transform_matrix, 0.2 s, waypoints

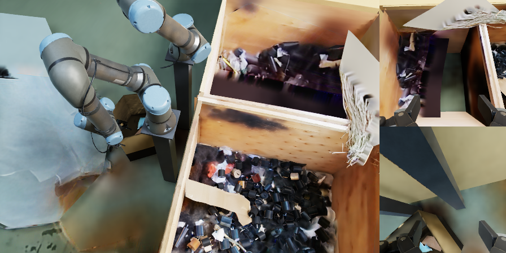R -189 -281 764, 53 19 -83, -14 -94 -30, 88. L 378 293 1347, 48 0 -88, -1 -100 0, 87. Camera 286 -849 2229, -10 43 -90, 98 22 0
right matrix: 0.838 -0.140 0.528 -0.189 -0.276 -0.943 0.187 -0.281 0.471 -0.302 -0.829 0.764; gripper: 0.088
left matrix: 0.878 -0.011 0.478 0.378 -0.011 -1.000 -0.002 0.293 0.478 -0.004 -0.878 1.347; gripper: 0.087

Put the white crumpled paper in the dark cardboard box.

right matrix: 0.863 0.026 0.504 -0.159 -0.101 -0.970 0.223 -0.336 0.494 -0.243 -0.835 0.814
